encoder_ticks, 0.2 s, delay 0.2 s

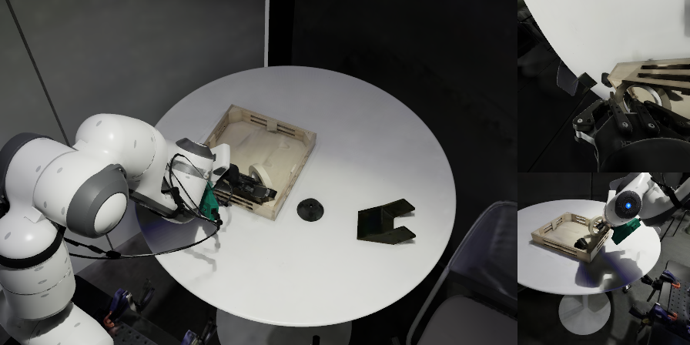R joints -3 10 1 -134 -97 138 98, 586 -125 76, 49 -67 -56, 43 74 -51, 25. Camera -121 -517 1220, 52 31 -80, 52 -86 0
2019,2166,2063,522,942,3620,3168,25

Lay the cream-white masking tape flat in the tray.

2010,2173,2057,533,942,3645,3157,0
